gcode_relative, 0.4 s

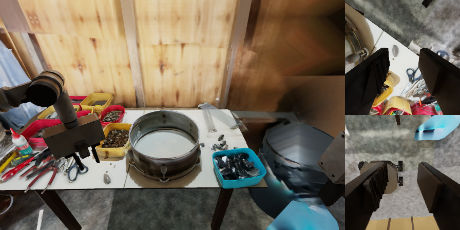R 441 -346 297, 0 0 -100, 0 -100 0, 40. L 625 293 190, 1 0 -100, -60 80 0, 41. Base. Camera 252 2 638, 82 1 -57, 0 -100 -1

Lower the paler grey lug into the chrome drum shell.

T2 G91 G1 X0.0 Y0.0 Z0.0 A0.0 B0.0 C0.0 S41.6
M100 (base) 19.7 5.6 -0.3
